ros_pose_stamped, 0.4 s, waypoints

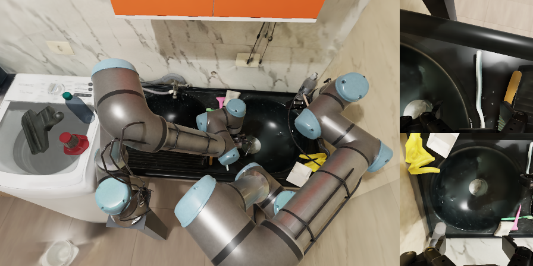R 370 -367 348, 45 1 -89, -1 100 0, 87. L 321 -118 66, -6 -2 -100, -22 98 0, 88. Camera -184 -7 1039, 51 3 -86, 7 -100 1
right_pose: {position: {x: 0.3703, y: -0.3672, z: 0.3484}, orientation: {x: -0.005, y: 0.973, z: 0.004, w: 0.232}}
right_gripper: {position: 0.0871}
left_pose: {position: {x: 0.3205, y: -0.1183, z: 0.0660}, orientation: {x: 0.110, y: -0.993, z: 0.005, w: 0.032}}
left_gripper: {position: 0.0876}

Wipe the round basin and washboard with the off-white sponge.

right_gripper: {position: 0.0872}
left_pose: {position: {x: 0.4875, y: -0.1660, z: 0.0766}, orientation: {x: 0.013, y: -0.999, z: -0.037, w: -0.021}}
left_gripper: {position: 0.0874}
